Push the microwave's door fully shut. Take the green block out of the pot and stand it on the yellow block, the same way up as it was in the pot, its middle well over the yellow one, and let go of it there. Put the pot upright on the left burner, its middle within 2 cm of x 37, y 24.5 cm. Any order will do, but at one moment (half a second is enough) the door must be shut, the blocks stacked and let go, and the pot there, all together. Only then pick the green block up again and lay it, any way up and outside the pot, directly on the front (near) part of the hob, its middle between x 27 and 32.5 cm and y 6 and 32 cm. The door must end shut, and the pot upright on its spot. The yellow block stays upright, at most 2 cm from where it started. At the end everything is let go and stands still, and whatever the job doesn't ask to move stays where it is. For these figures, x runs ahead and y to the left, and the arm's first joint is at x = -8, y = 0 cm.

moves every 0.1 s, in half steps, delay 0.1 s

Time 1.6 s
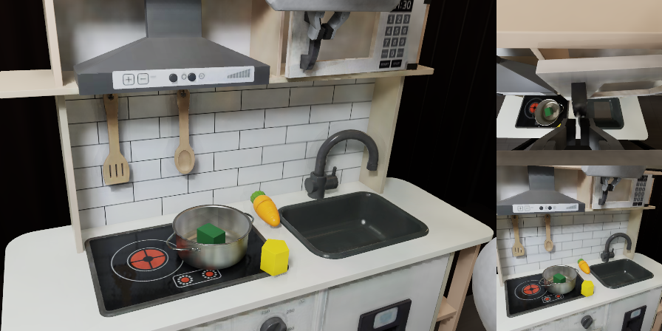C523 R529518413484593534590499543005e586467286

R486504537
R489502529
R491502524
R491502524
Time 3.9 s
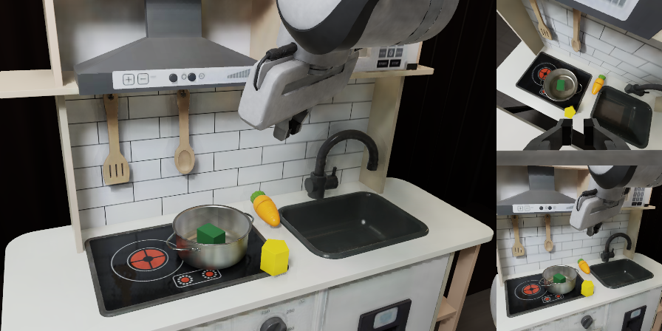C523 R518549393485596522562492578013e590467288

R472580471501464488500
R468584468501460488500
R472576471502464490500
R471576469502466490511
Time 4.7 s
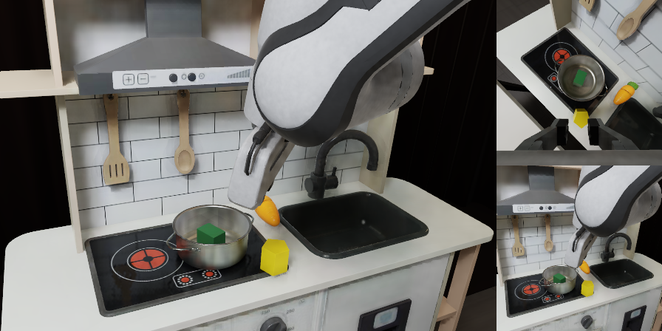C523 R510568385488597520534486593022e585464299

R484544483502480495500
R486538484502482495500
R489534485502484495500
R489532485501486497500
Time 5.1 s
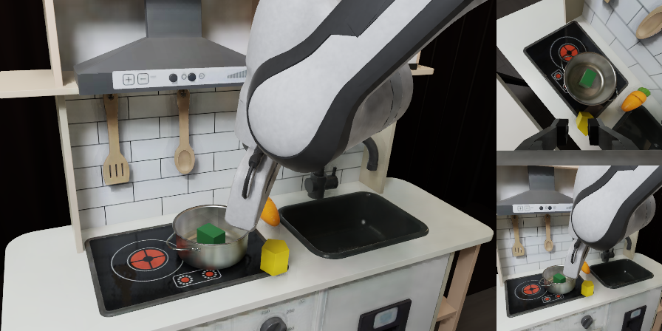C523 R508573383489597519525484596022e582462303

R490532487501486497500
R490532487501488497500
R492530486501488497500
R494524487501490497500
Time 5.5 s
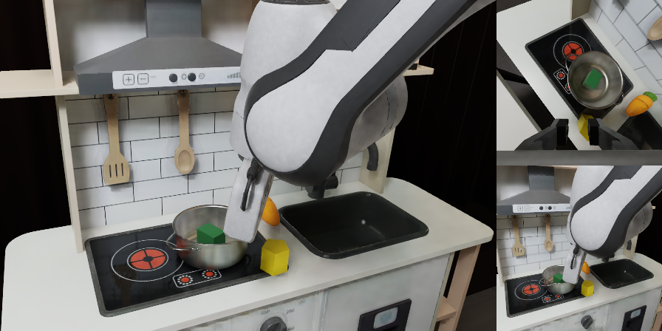C523 R507576383489597519521483596022e580462304

R496518491499492498500
R499514492
R497512493
R497512493
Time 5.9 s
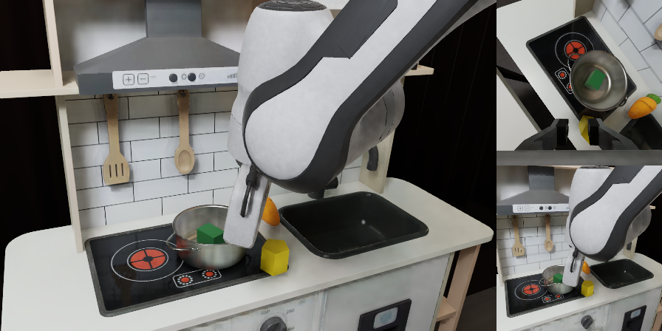C523 R506577382489598519519483597022e579462305

R499512494
R500508496
R502504499
hold
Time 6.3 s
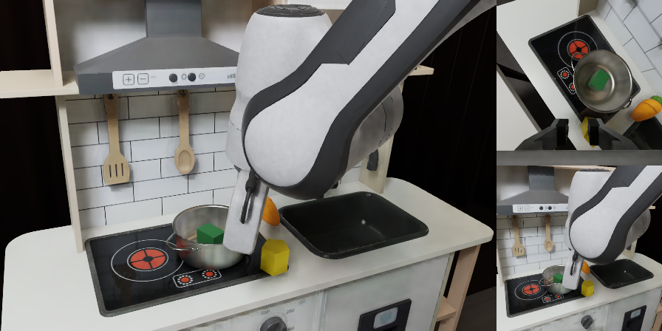C523 R506578381489598519517483597022e578462306

hold
hold
hold
hold
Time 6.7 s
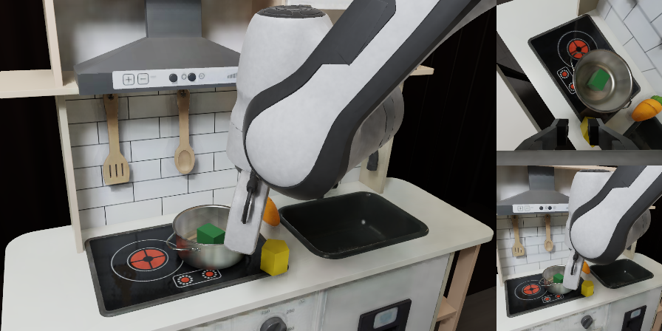C523 R506578381489598519517483597022e578462307

hold
R480504504
R461510511501502497500
R443518514
R429524516499504494500
R423530519498506495500
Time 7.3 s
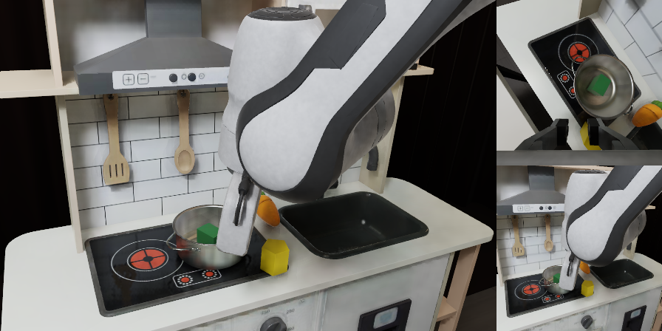C523 R501579381489597520515482597022e574461310

R424534521498506495500
R437540521498506495500
R452546521498506496500
R469548518499508498500
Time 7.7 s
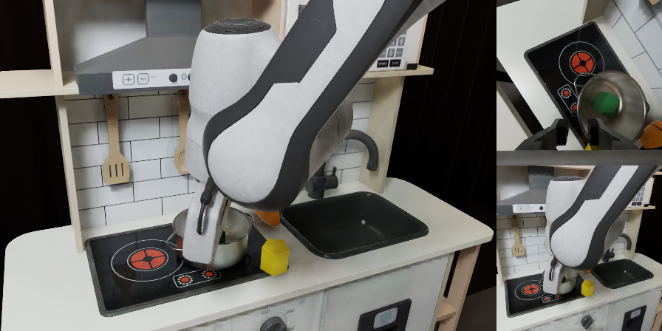C523 R493583382491598519515482597022e567461316

R479546516499508498500
R485532511497508499500
R489518509498506501500
R489506509500506500495
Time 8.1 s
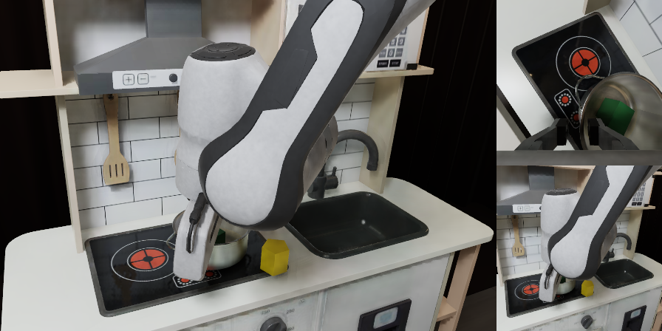C523 R491590383492598518515483597022e561462322

R491500510501506502495
R491498510501506502500
R491498510500506500500
R492498508500506500500
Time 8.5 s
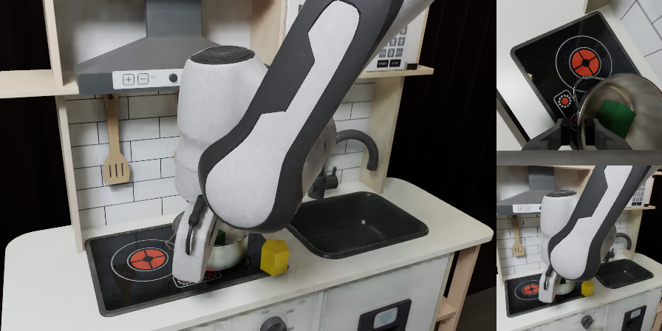C523 R491590383492598519515483597015e560463323

R494500507
R495500504500504500485
R499502503499502498485
R501500502499500498494
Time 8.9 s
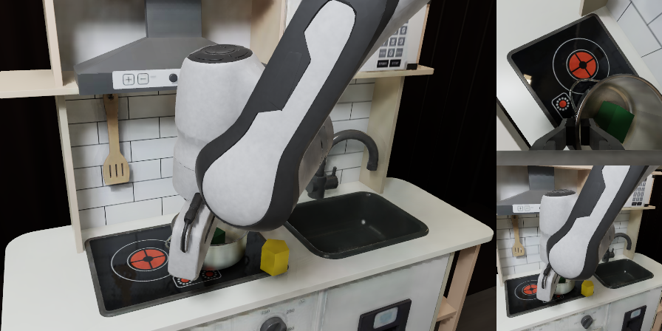C523 R490590384492598519517483597006e560463324

R500500500499500498494
R502500499499500498494
R497484497
R491468495499498498494
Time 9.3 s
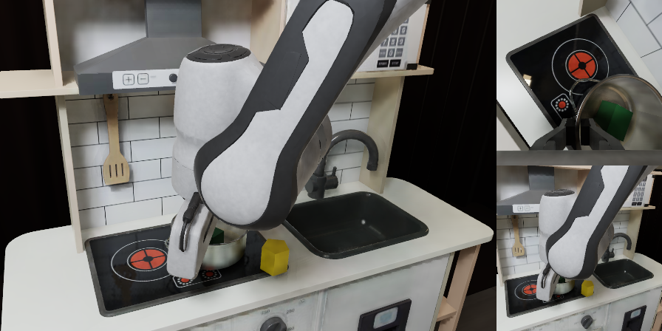C523 R490590384492598519517483597006e559463324

R469464490500496500494
R451464483501492502494
R434470475501490502494
R428478471499490503494
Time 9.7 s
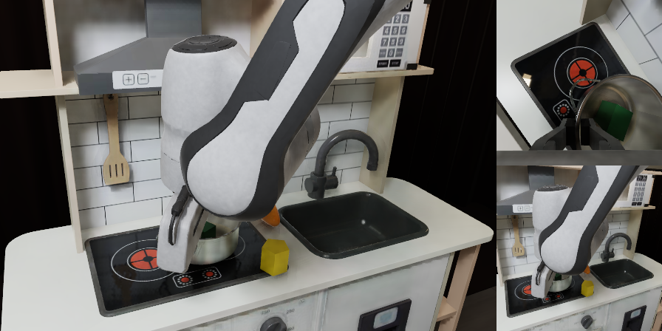C523 R486587384493598519515482597006e559463323

R423486469498492501494
R420494472498494501494
R423502475498494501494
R428510480498494501494
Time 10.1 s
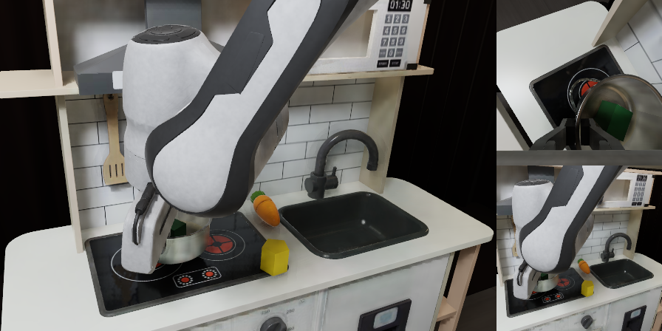C523 R475585380491598519511482598006e556463324

R448522486
R466530493
R481524497
R488512499
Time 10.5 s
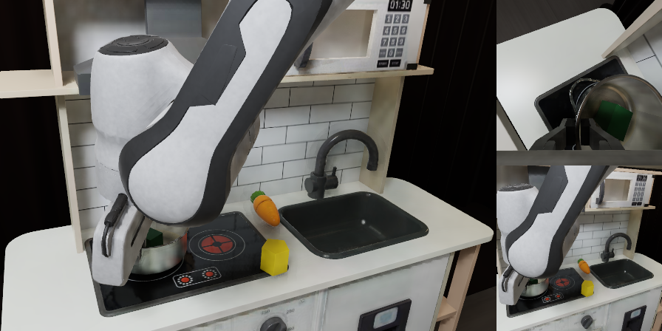C523 R469589377492598518509483598006e551465328

R488500499
R493496499
R495496498502500504518
R495496498502500504518
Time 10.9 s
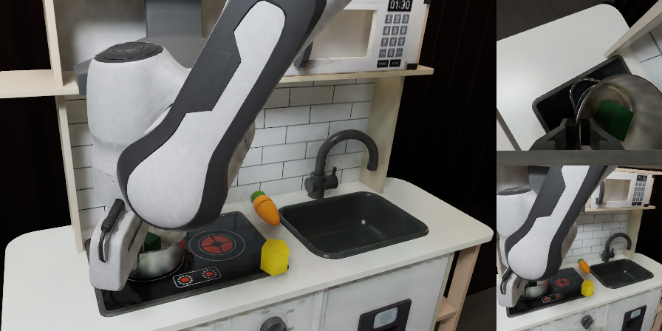C523 R468590378492598518509483598007e550466330

R495496498502498504516
R497498497
hold
hold
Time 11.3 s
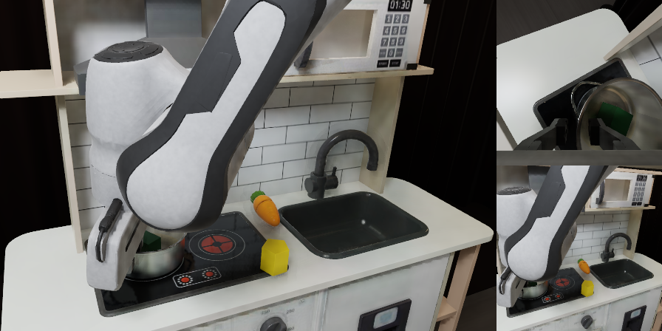C523 R467590377491598518509483598024e550466329

R511470500497508503500
R519442498494516505500
R525440506491530510500
R531446515490536513500
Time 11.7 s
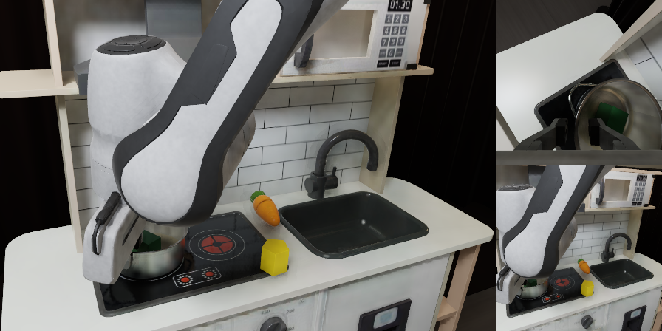C523 R466587378489598517515485598024e551465328

R538466521490540513526
R539484524489544514526
R534494518491534510514
R529496516494532511500
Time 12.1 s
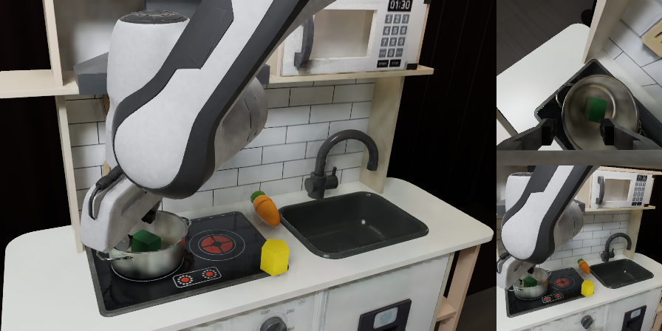C523 R469582382485598515534491593050e555464325

R525496513494530511500
R523496512495528513500
R521496508496524511500
R522496510496524511500
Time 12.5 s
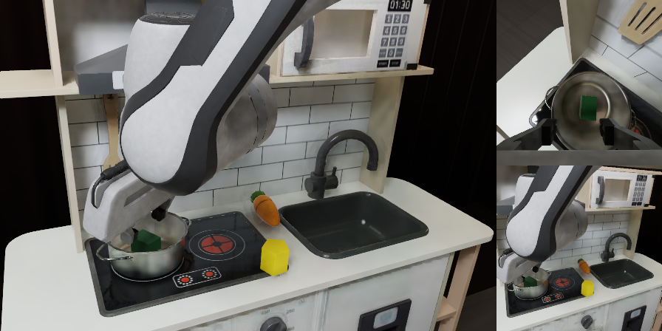C523 R471582385481597516549495587050e555464326

R522496510496524511500
R521496513497526512500
R518496507497520508500
R518496501498512505500
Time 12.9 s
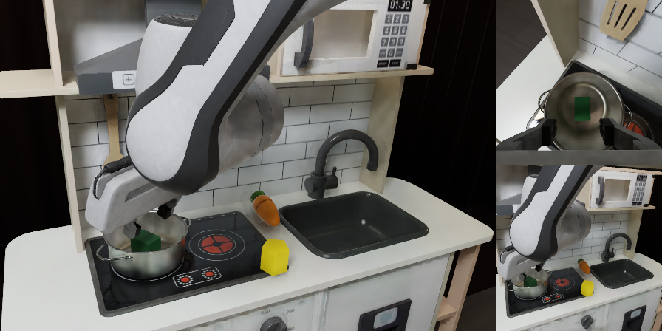C523 R472582387479596516557499582050e555464326

R514496498499506503500
R514496496
R514496496
R514498496
R514496496
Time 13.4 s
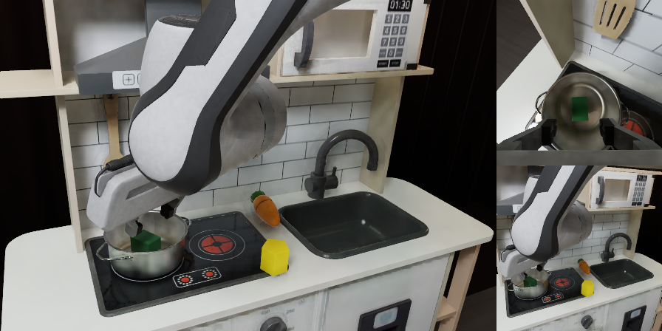C523 R472582388478596517560500580050e556464326

R509496496
R505496496
R501496497
R499500498
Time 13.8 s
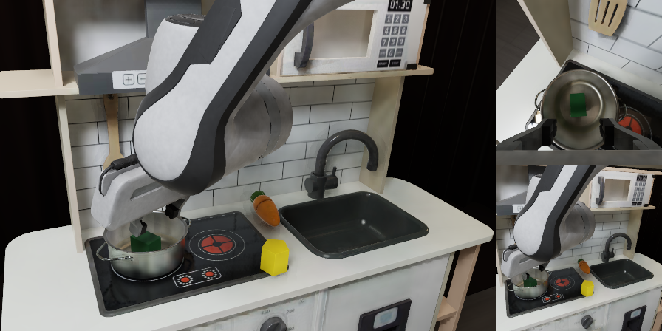C523 R474581387478596517561500579050e557463325

hold
hold
hold
hold
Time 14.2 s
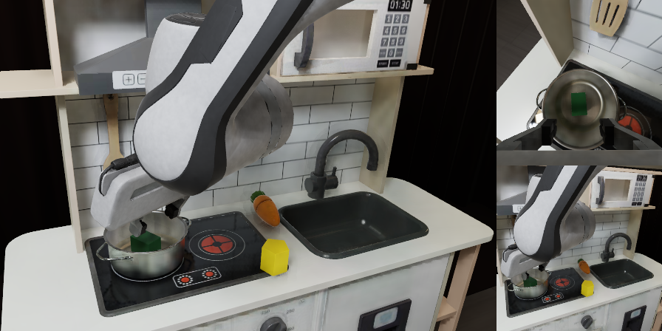C523 R474581387478596517561500580050e557463325

hold
hold
R485512511501498502500
R474522520502494504500
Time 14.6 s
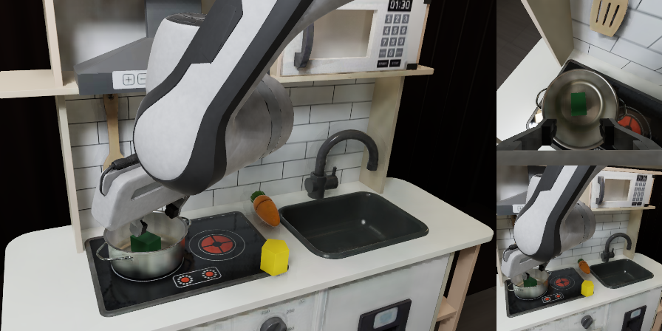C523 R474581387478596517560500580050e557463325

R466536528502492504500
R463544530502492504500
R465552529501494502500
R468554525
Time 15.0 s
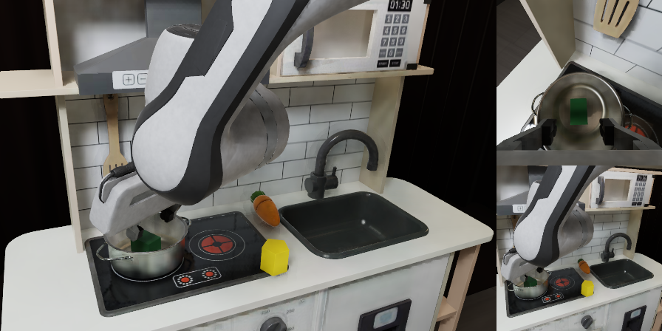C523 R471584389475595518558500582050e554465329

R477554521
R481554517
R486538513
R488524508
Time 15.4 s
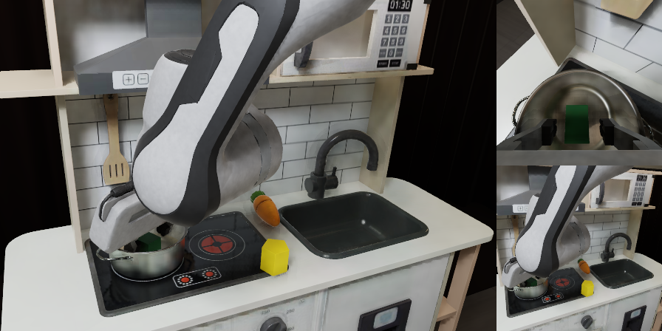C523 R470592391474595517556500583050e549467334

R485512506501502502486
R485504505501502502486
R485502505
R486504504
